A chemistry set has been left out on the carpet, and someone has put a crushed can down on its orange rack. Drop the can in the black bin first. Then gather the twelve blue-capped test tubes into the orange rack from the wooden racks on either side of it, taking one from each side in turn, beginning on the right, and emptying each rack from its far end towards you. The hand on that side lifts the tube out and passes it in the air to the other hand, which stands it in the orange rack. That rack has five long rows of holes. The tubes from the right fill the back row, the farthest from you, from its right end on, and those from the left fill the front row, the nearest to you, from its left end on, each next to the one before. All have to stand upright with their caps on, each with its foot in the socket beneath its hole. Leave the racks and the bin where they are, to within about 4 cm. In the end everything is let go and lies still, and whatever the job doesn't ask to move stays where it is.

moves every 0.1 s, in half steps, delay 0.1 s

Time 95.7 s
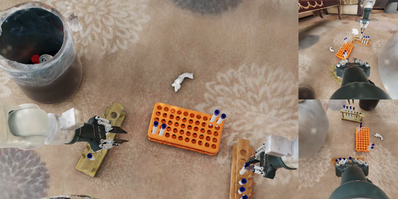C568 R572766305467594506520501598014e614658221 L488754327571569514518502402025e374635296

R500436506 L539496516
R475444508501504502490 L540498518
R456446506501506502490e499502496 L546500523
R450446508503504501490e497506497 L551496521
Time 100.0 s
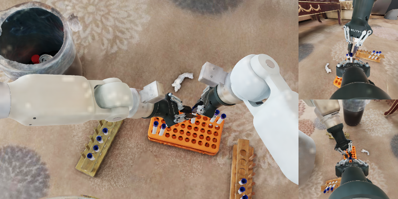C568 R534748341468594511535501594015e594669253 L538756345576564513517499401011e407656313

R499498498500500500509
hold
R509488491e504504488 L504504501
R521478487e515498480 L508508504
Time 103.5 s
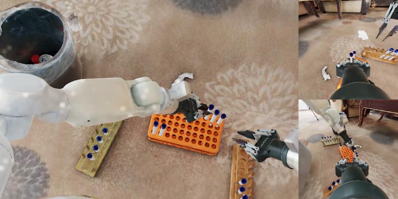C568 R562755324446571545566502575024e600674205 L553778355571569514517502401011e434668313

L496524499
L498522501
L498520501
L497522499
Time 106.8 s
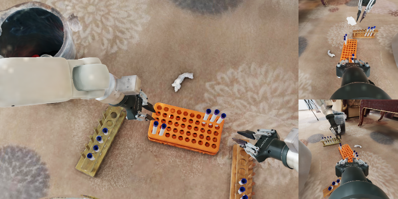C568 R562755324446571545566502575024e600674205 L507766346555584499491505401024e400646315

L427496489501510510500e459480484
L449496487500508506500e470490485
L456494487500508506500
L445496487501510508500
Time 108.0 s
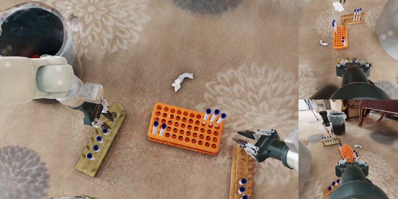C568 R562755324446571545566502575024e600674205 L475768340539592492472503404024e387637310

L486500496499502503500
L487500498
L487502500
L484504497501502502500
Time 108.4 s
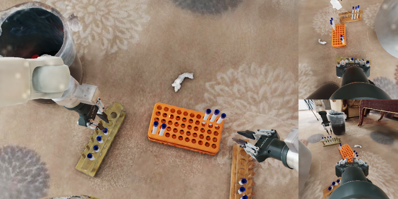C568 R562755324446571545566502575024e600674205 L471768339538592491471502404024e385637309

L482506497
L486504496501502502500
L491502499
hold
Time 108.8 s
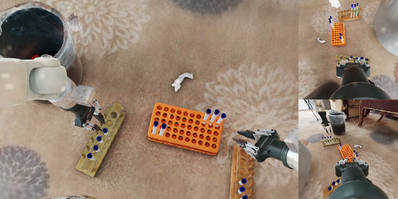C568 R562755324446571545566502575024e600674205 L468769339536593491470502405024e385637308

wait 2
L503506497
L506516494
L510526492
L510530492
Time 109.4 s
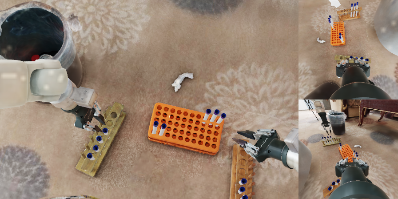C568 R562755324446571545566502575024e600674205 L469771338536593491469503405024e385637308

L509526497
L509522497
L506514498500500500475
L504508499500500500475
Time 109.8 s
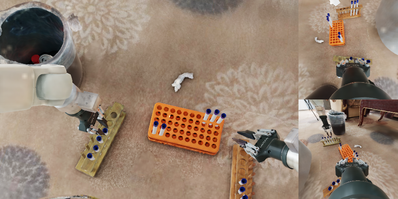C568 R562755324446571545566502575024e600674205 L471776337536593491469502405020e388640309

L502504499500500500485
L502502499500500500486
L500486500500500500486
L500468500500500500486
L503442501
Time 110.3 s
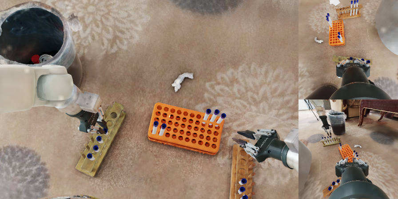C568 R562755324446571545566502575024e600674205 L471776337536593491469502405014e388640309

L504428501
L507432502
L509432501
L510428499e472480480
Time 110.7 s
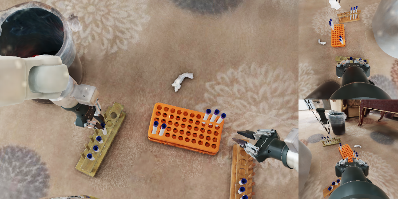C568 R562755324446571545566502575024e600674205 L470763337535593491469502405014e383634307

L511426503e474482479
R496500501 L535446490
R491500503 L557460481
R487502504 L573464473499500496490
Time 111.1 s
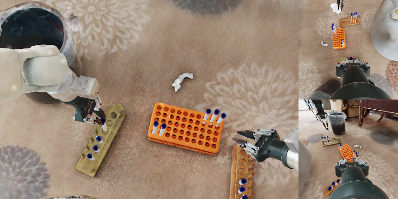C568 R562755325446571546566502575024e600674205 L473751336535593491470502405014e380631305

R475502508 L578476487
R468500511 L578490499
R460498513 L582494504502498499490
R473500509 L553496508
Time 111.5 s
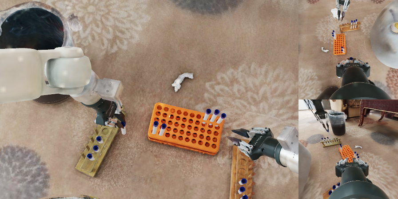C568 R558755326447571546566502575024e599676206 L488748333536593491471502404014e386634310

R468500511 L553496508
R460502513 L559500514
R446500516 L579496516
R464500512 L552496516
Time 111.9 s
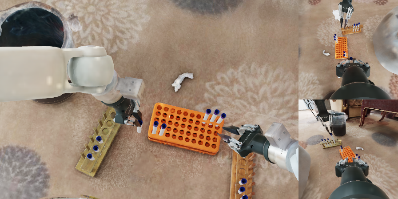C568 R552756328447571546566502575024e597678207 L498748334536593491471502404014e393637315

R466498513 L553496518
R461500515 L561498520500496500490
R446498516 L582496517e566504533
R461500511 L551496515e547490527
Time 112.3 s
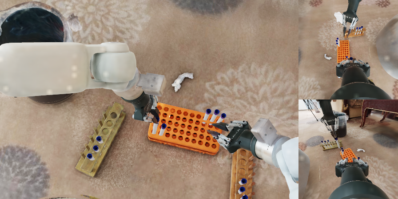C568 R543756331447571546566502575024e594680210 L512748336536593491472502404014e404640320

R472500510 L543500515
R478500509 L543502515
R473500509 L552498510
R479500507 L540496512
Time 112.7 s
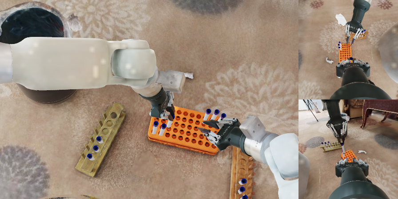C568 R538756332446571545566502575024e591682212 L521748339536593491472502404014e414640324

R483500506 L533496510e533482516
R487500506 L524496509499498498490e528476516
R489500506 L518498511
R491500503 L515500506
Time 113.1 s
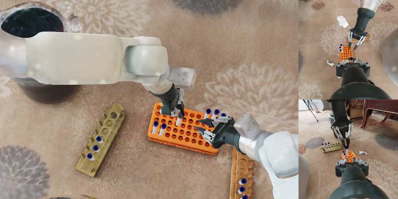C568 R535756333446571546566502575024e590683213 L527747340537593491473502404014e420638327

R492502503 L518498503
R491500503 L516498505e523478513
R491500503 L517498507e528472514
R492500503 L513498508
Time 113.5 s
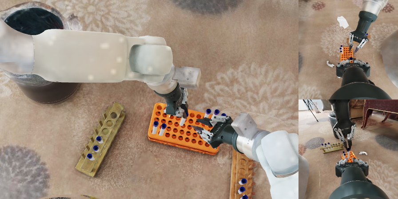C568 R534756334446571545566502575024e589684214 L530748340537593491473501404014e423637328

R494500502 L506500504
hold
hold
hold
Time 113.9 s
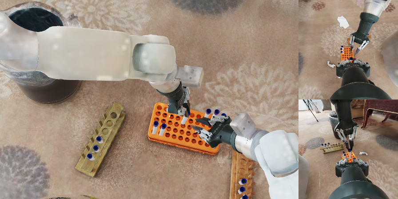C568 R533756334446571545566502575024e589684214 L531748341537593492473502404014e425635329

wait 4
R494502506505500503500
R487504513508500506500
R482512515507500508500
R481514519509500508500 Le513474508
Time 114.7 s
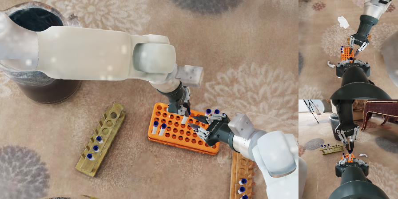C568 R531756336445569548566500575024e588685214 L531747341537593492473502404014e425635329

R479512520506500504500 Le516468511
R480512515 L497500505
R489506510498500501475
R499504504498500501475
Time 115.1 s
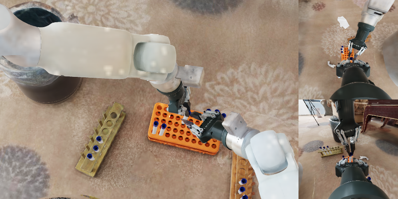C568 R526757340443565550565499576024e584687216 L532747341537593492473502404014e427632330

R504504501500500500484 Le518466511
R502504499500500500488 Le521460512
R502504499500500500488 L498498501503500501514
R501506497499502498488 L500500500500498500511
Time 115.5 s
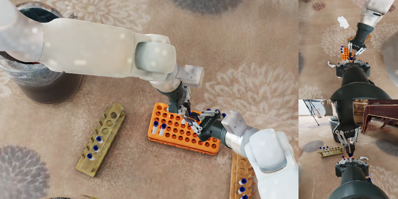C568 R526757341442564550565500576012e584687217 L532747341537593492473502404015e429627332

R501504497 L500498500500498500509
Le520464508
R496502499 L485486501e507452508
R496506499499500503490 L473474501
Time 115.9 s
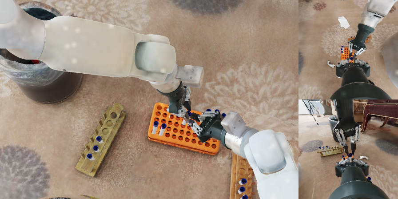C568 R526758340443565550566499575012e584687217 L531747341537593492474502403024e428625332

R491516499 L452484489499490492500
R489522497498500501490 L435500477499482484500
R489520497 L437510468495484485500e417496477
R487526498496500501490 L447514461494484483500e426498474
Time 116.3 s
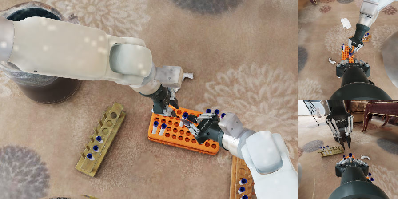C568 R525761340442565549566501575012e583687217 L523744341542591496480505402024e418622330

R484534497 L445516468497480480500
R484534495496500501490 L438524466496480482500
R484534495496500501490 L443524462496482482500
R482536496496500501490 L444520464497478478500
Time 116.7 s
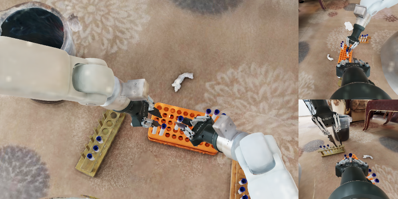C568 R521766339441565548565503576012e580689219 L512747336554584500492506400024e402624323

R484532497 L440524465494480483500
R489526497496500499490 L449522468494482487500
R494518500 L464514480497484486500
R494514502 L463516479496486489500e463514466
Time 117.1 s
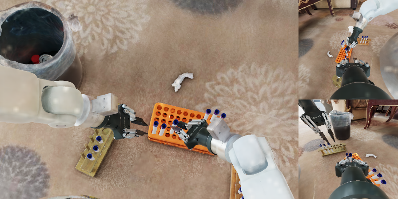C568 R518772338440566546565506576012e577690221 L502750331565575507506505400024e388628314

R496512499 L469514483497488491500
R497510499 L480506492499490492500
R498506501 L483506493498492494500
R497508499498500501490 L485506492496492495500
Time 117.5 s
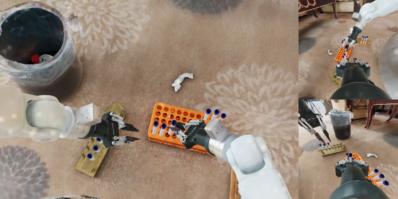C568 R517774338440566545565506576012e576690222 L496752328569571511511504401024e383630309

R497506499 L485508492497492497500
R498504501 L484508495499492496500
R498504501 L484506495498492494500
R496504501 L484508495497492497500
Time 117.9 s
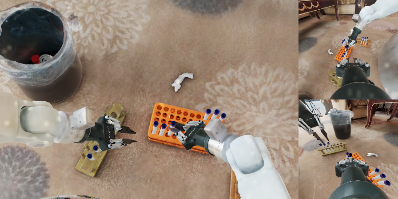C568 R516775338440566545565507576012e576690222 L494753326571569512514503401024e381630307

L487506500497494499500
L494502502
L495504504
L496504501
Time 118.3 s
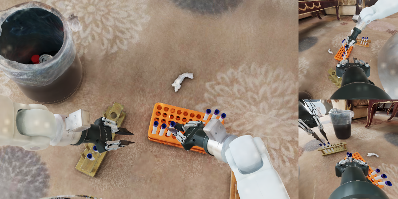C568 R516775337440566545565507576012e576690222 L493753326572568513516502401024e380630306

L496502501
hold
hold
hold
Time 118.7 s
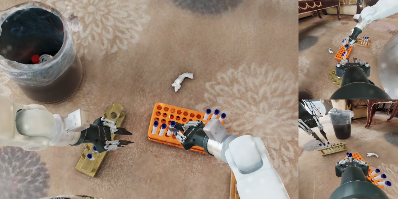C568 R516775338440566545565507576012e576690222 L492754326572568514517502401024e380630306

hold
R500502500501500504490
R500504500503500508490
R502508499501500508490
R502508499501500508490
